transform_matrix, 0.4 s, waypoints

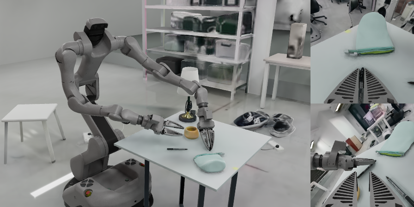R 595 153 101, 68 68 -28, 37 -64 -67, 34. L 744 241 19, 52 -37 -77, -59 -81 -1, 11. Base. Camera 1603 -1048 845, -67 66 -34, 70 71 0
right matrix: 0.633 0.372 0.679 0.595 -0.351 -0.644 0.680 0.153 0.690 -0.668 -0.277 0.101; gripper: 0.034
left matrix: 0.619 -0.586 0.523 0.744 -0.453 -0.810 -0.372 0.241 0.642 -0.006 -0.767 0.019; gripper: 0.011
base: 0.000 0.000 0.000

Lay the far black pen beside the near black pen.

right matrix: 0.630 0.381 0.677 0.595 -0.338 -0.651 0.680 0.153 0.700 -0.657 -0.281 0.101; gripper: 0.036
left matrix: 0.630 -0.570 0.527 0.742 -0.432 -0.821 -0.372 0.241 0.645 0.007 -0.764 0.022; gripper: 0.000
base: -0.001 0.000 0.001
